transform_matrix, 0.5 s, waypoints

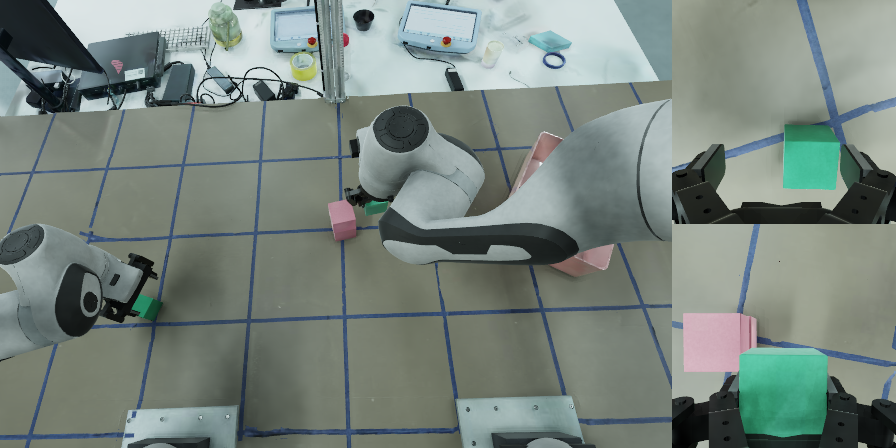R 541 -72 201, 21 3 -98, 18 -98 0, 43. L 368 466 103, 0 0 -100, -95 31 0, 77. Camera 183 -11 876, 41 3 -91, -2 -100 -4
right matrix: 0.961 0.181 0.210 0.541 0.178 -0.983 0.035 -0.072 0.213 0.004 -0.977 0.201; gripper: 0.043
left matrix: -0.305 -0.952 -0.002 0.368 -0.952 0.305 0.004 0.466 -0.003 0.003 -1.000 0.103; gripper: 0.077

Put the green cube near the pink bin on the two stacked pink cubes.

right matrix: 0.960 0.195 0.200 0.515 0.191 -0.981 0.040 -0.041 0.204 0.000 -0.979 0.186; gripper: 0.003
left matrix: -0.322 -0.947 0.004 0.352 -0.947 0.322 -0.001 0.505 0.000 -0.004 -1.000 0.067
